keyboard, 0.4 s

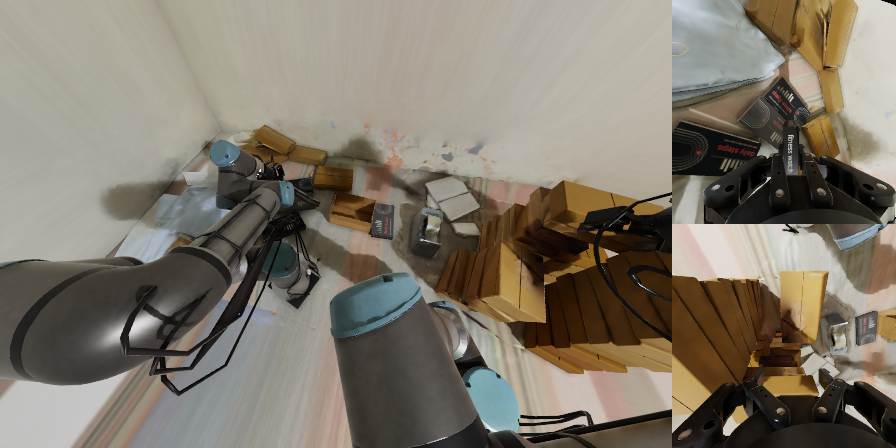R 584 346 220, 25 88 40, -85 0 53, 87. L -237 554 627, 26 82 51, 49 -57 66, 24. Camera 760, 0 80 60, 100 0 0

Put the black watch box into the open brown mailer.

L> d65 r42 s4 k10 q8 j7 x24
